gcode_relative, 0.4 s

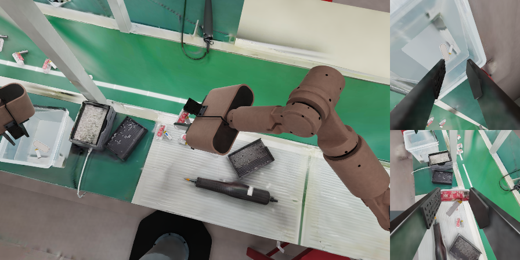R 476 -10 276, 16 61 -78, 97 -25 0, 43. L 348 477 151, -25 19 -95, -83 47 32, 34. Camera 267 -85 881, 29 7 -96, 23 -97 0

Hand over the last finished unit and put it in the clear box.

T1 G91 G1 X-59.1 Y64.6 Z43.3 A2.0 B-4.6 C14.0 S27.9
T2 G91 G1 X0.0 Y0.0 Z0.0 A0.0 B0.0 C0.0 S34.2
